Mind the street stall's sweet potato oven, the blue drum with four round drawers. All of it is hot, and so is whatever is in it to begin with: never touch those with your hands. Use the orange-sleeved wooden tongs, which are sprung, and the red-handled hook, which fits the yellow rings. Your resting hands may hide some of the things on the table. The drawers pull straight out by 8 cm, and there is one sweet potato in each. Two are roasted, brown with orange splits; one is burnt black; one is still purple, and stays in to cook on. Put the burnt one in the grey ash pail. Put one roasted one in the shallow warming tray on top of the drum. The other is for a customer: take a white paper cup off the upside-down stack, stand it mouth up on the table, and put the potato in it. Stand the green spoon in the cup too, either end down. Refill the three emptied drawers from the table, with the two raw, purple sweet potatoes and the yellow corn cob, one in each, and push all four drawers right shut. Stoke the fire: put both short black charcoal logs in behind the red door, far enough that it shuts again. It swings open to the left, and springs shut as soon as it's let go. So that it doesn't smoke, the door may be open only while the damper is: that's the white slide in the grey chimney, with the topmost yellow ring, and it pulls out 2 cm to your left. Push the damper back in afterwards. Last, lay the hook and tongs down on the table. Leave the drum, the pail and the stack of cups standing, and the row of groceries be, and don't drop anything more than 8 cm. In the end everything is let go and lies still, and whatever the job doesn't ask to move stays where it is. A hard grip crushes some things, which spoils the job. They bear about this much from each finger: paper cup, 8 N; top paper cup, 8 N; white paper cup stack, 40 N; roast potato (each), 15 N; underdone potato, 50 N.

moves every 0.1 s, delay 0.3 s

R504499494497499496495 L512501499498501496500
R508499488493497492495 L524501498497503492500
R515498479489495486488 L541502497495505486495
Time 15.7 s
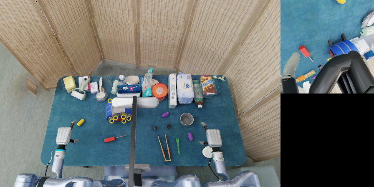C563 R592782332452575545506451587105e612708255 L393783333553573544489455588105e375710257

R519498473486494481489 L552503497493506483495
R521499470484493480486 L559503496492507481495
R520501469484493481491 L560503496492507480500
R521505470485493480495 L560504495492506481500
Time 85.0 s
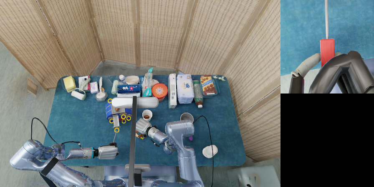C563 R495790331478594474425501566040e540680309 L452781307497596528597509478023e391678285

R500503500500500500477
R500500500500500500489
R500500500500500500491
R500500500500500500491
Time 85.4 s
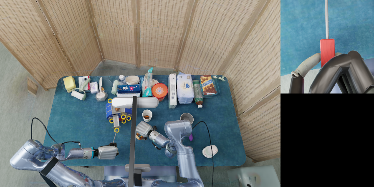C563 R496795330478594474425501567035e540687311 L452781307497596528597509478023e391678285

R500500500500500500491
R500490500
R499480500
R499474501
R499474501
R499484500
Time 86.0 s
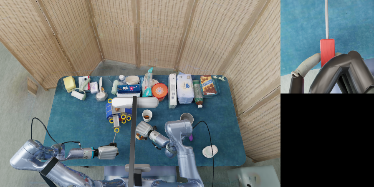C563 R496791330478594474425501567034e541684310 L452781307497596528597509478023e391678285

R499494500
hold
hold
hold
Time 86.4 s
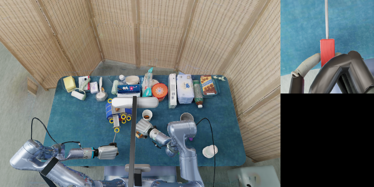C563 R496785330478594474425501567034e542676308 L452781307497596528597509478023e391678285

R492493502500495500490
R484487504500490500490
R475472507502483501490
R471462506502479500490
R476464507503482500490
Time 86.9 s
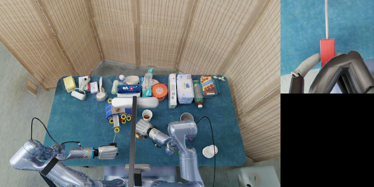C563 R493782330479594472421501562034e543673306 L452781307497596528597509478023e391678285

R484473506503487499490
R488478504501489499490
R487476504502489499490
R487476505503488499490
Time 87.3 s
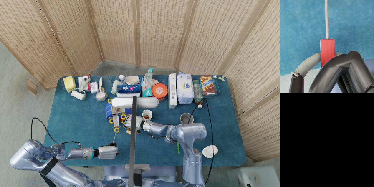C563 R483769332485594468409500542034e547665301 L452781307497596528597509478023e391678285

R487477505503488499490
R487477505503488500490
R487478504502488500490
R478475507502482499490
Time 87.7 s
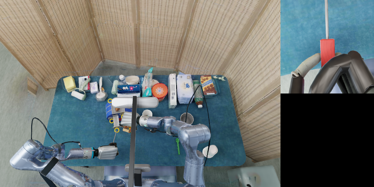C563 R477760333490594467404500528034e547662298 L452781307497596528597509478023e391678285

R469472508503476499490
R473486507503479499490
R482502504502485499490
R485508505501488499490
